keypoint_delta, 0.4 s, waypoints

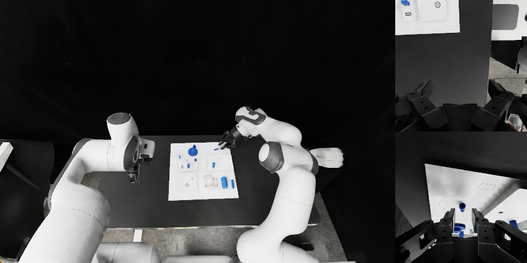R 176 1048 784, -67 71 -20, 27 -1 -96, 26. L -234 786 438, -1 100 -2, 1 -2 -100, 85. Camera 1093, 2 76 65, 100 -2 0

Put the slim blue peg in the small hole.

R483517497501500495500501504
